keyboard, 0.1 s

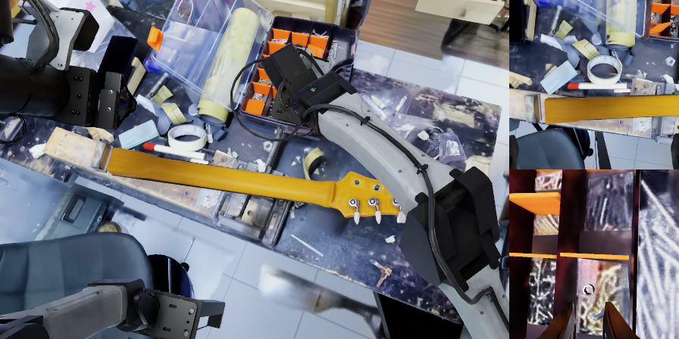R 22 676 393, -7 87 50, 95 21 -23, 20. L -262 408 267, 11 89 43, 97 -1 -23, 98. Camera 721, -9 93 35, 100 10 0

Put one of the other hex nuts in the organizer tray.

R> r13 s5 z6
